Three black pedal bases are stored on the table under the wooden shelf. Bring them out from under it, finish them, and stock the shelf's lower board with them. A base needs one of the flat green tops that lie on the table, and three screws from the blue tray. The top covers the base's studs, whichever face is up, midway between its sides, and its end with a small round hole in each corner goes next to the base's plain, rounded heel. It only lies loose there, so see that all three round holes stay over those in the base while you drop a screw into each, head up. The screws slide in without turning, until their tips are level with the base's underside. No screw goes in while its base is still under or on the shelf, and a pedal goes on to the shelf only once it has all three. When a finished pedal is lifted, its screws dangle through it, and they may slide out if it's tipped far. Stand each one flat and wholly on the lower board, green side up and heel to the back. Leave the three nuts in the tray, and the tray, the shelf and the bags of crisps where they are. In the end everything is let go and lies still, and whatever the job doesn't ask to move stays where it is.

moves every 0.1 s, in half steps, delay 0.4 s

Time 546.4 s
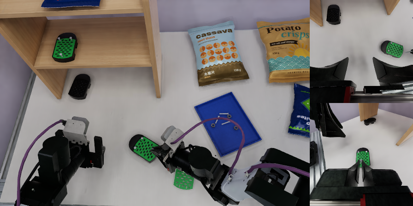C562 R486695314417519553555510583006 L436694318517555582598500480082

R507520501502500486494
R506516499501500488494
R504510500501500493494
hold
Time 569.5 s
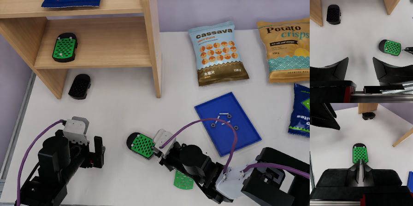C562 R486699317421528555555493583006 L436694318517555582598500480082

R489456496505496520494
R492480497503496512494
R494496496503496505494
R494502496502496504494
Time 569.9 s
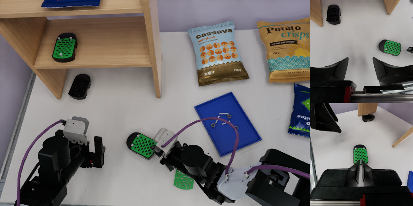C562 R486696316420525555556496583006 L436694318517555582598500480082

R494508496501498502494
R496512497
R496516497499498498494
R499522498
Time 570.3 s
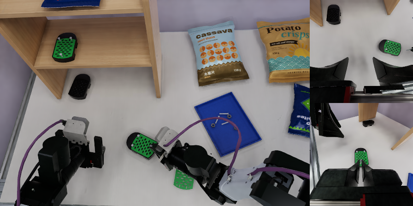C562 R485693316419521555556498583006 L436694318517555582598500480082

R499524498496498497494
R499524498
R499520498
R496516497
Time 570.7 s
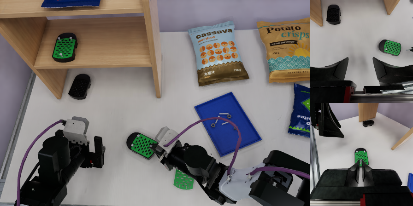C562 R485693316419521555556498583006 L436694318517555582598500480082

R496514497
R496514497
R496514497
R496512497
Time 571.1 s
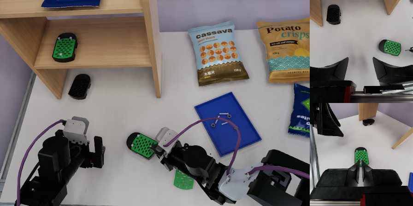C562 R485694316419522555556498583006 L436694318517555582598500480082

R496502497
R496494500
R496492502
R498494501
hold
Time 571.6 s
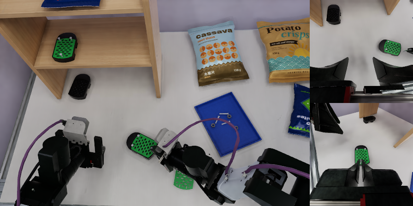C562 R485697315419524554555499583006 L436694318517555582598500480082

hold
hold
hold
R501498506509500505494
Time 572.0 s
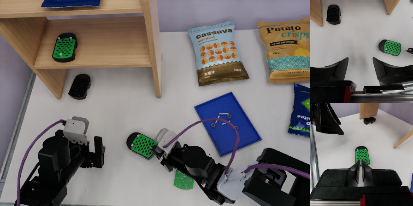C562 R485696316419522554555499584006 L436694318517555582598500480082

R500496509516502510494
R500496513521502512494
R500496513524502513494
R500490513520502510494
R498490510516502505494
R502492508511502499494
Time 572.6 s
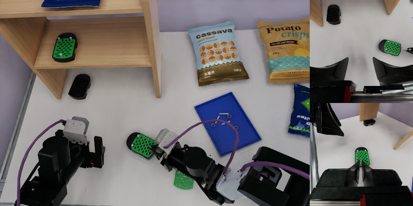C562 R484697316418519554555498584006 L436694318517555582598500480082

R504494507508502498494
R505498506505502497494
R503498505
R504500505
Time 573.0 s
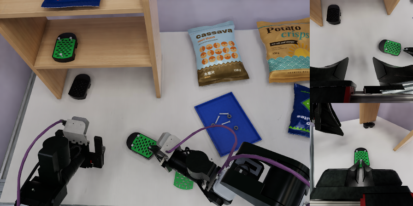C562 R484698317417513555555495584006 L436694318517555582598500480082

R504500505
R504500505
R504502505
R504502503
hold
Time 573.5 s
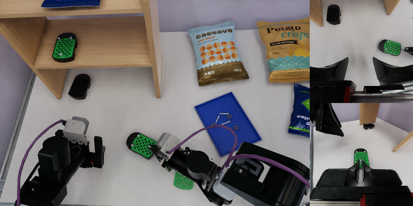C562 R484697317417512555554494584006 L436694318517555582598500480082

hold
hold
hold
hold
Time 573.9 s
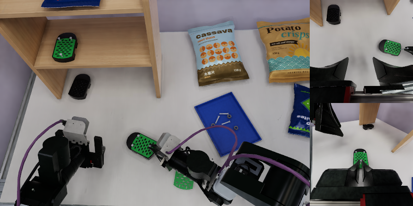C562 R484697317417511555555492583006 L436694318517555582598500480082

hold
hold
hold
hold
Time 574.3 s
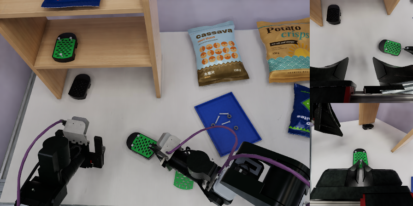C562 R484697318418511556555492583006 L436694318517555582598500480082

R500500500503500496494
R501500502508500494494
R502504504508500494494
R502508504504500494494
R503512501
R502512499500500496494
R502510499
R500506500
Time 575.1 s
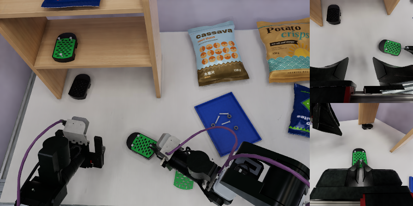C562 R485698318418512556555489583006 L436694318517555582598500480082

hold
hold
hold
hold
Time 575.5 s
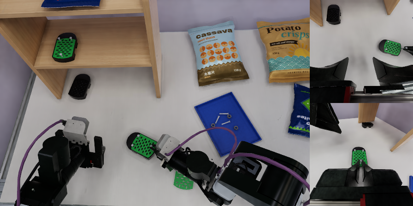C562 R485699318418513556555489583006 L436694318517555582598500480082

hold
R498500501496500502494
R496500500493500504494
R496500500493500504494
R495500498495500503494
R496500500
R496500500
hold
R496498500
R496496500
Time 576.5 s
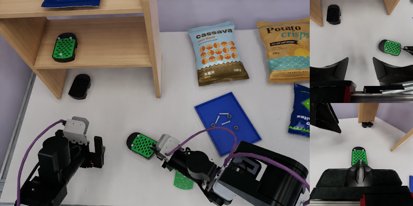C562 R485699318418513556555489583006 L436694318517555582598500480082

R496496502
R496494502
R496494502
R498496501
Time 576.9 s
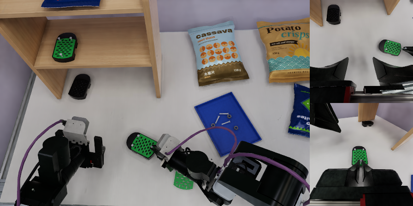C562 R485700318419515556555491583006 L436694318517555582598500480082

hold
hold
hold
hold
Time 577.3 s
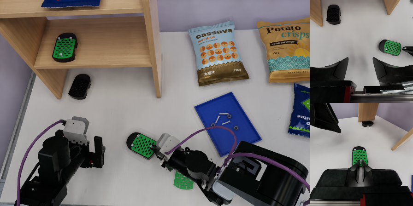C562 R485700318419514556555491583006 L436694318517555582598500480082

R499502498
R499506498
R500508500499500498494
R502510499
R502510499
R502512499499500498494
R503516501498500496494
R500514500
R500510500
R499508498
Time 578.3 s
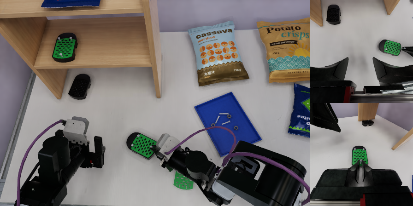C562 R485701318419515556555491583006 L436694318517555582598500480082

hold
hold
hold
hold
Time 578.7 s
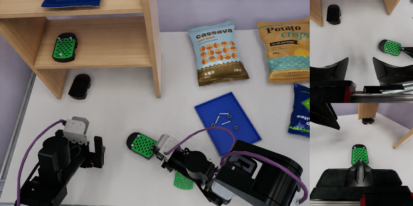C562 R485703318419517556555491583006 L436694318517555582598500480082

R500502500
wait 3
R500498500500500500514
R500498500500500500510
R500500500500500500509
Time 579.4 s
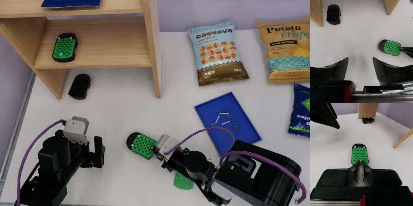C562 R485703318419517556555491583006 L436694318517555582598500480082

hold
hold
hold
R500482500502500504500
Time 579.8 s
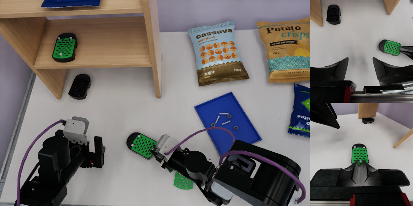C562 R485703318419517556555491583017 L436694318517555582598500480082

R500466500505500506500
R512442507503498505500
R526416512503496505500
R547432519491490491500
R571472523480486472500
R584532517467480451500
R584564508460474442500
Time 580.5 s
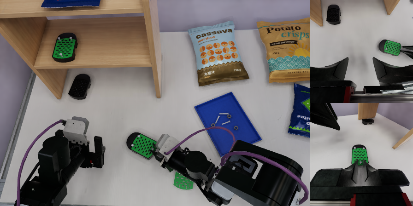C562 R485700318419515556555491583017 L436694318517555582598500480082

R579568501457470439500
R581562496457470439500
R583556493457470441500
R587552486457470441500
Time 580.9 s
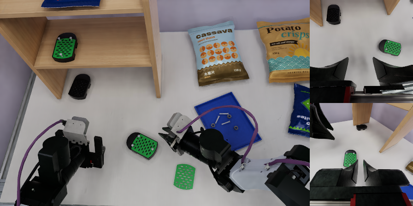C562 R495688327419520556555491583017 L436694318517555582598500480082

R590550485460470442500
R593550481460470442500
R594558478459470440500
R597562475457472439500
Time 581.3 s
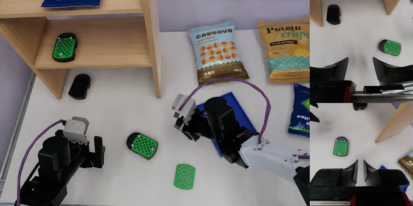C562 R506692335424548545547491588017 L436694318517555582598500480082

R599556476458474438500
R603548478460476437500
R607542483465478437504
R610538484466478436500
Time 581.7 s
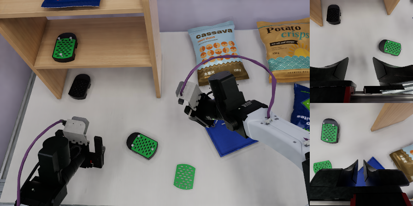C562 R518693342436569533537490592017 L436694318517555582598500480082

R612534483468478435500
R607530483469480437500
R585524474474484451500
R577520471474486457500
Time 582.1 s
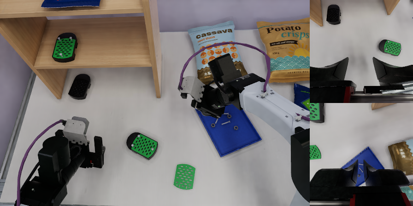C562 R530697347454587520527492596018 L436694318517555582598500480082

R568516471477488462500
R564512480479488466500
R557514481481490469500
R545512473481492476500
